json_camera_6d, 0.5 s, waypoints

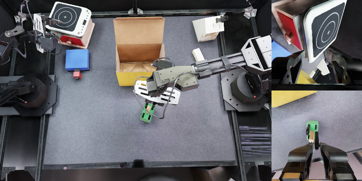R 71 42 840, 2 31 95, 96 26 -11, 9. L -327 -268 969, 61 -35 71, 16 -82 -54, 52. Camera 1010, -1 -29 -96
{"right": {"position": [0.071, 0.042, 0.840], "rotation": [0.282, -0.915, 0.290, 0.959, 0.262, -0.106], "gripper": 0.009}, "left": {"position": [-0.327, -0.268, 0.969], "rotation": [-0.780, -0.441, 0.445, 0.156, -0.825, -0.543], "gripper": 0.052}}

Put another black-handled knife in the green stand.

{"right": {"position": [0.071, 0.045, 0.844], "rotation": [0.290, -0.910, 0.297, 0.957, 0.272, -0.101], "gripper": 0.000}, "left": {"position": [-0.327, -0.269, 0.968], "rotation": [-0.778, -0.440, 0.449, 0.155, -0.827, -0.541], "gripper": 0.053}}
